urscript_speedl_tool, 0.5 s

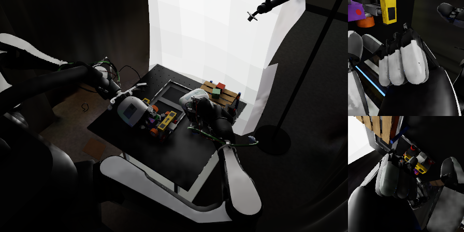R 69 766 605, -33 94 -9, 27 0 -96, 50, tips 35 108 72, 37 34 78, 23 74 6, 39 72 -7, 54 70 -19. L -119 818 657, 0 100 -1, 66 -1 -75, 0, tips 36 -86 69, 35 -60 71, 19 -74 13, 34 -73 -1, 49 -73 -14. Camera 899, 0 77 64, 100 0 0

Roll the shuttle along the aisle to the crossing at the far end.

speedl(in_tool([0.000, 0.000, 0.000, 0.00, 0.00, 0.00]), a=5) # right
rq_move(104) # right
set_thumb([0.000, 0.000, 0.000]) # right
set_index([0.000, 0.000, 0.000]) # right
set_middle([0.000, 0.000, 0.000]) # right
set_ring([0.000, 0.000, 0.000]) # right
set_little([0.000, 0.000, 0.000]) # right
speedl(in_tool([0.001, 0.007, 0.002, -0.01, 0.07, 0.01]), a=5) # left
rq_move(255) # left
set_thumb([0.000, 0.000, 0.000]) # left
set_index([0.000, 0.000, 0.000]) # left
set_middle([0.000, 0.000, 0.000]) # left
set_ring([0.000, 0.000, 0.000]) # left
set_little([0.000, 0.000, 0.000]) # left
